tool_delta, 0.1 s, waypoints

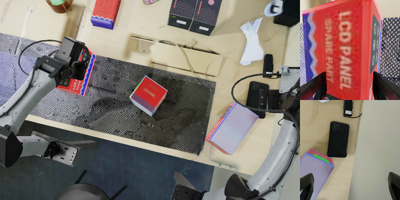R 420 773 122, 31 92 25, 95 -30 -7, 98. L -291 925 271, -12 94 33, 95 20 -23, 60. Camera 1035, 0 99 15, 100 0 0

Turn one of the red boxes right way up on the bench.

R500500499499500500501 L492457512472495496499
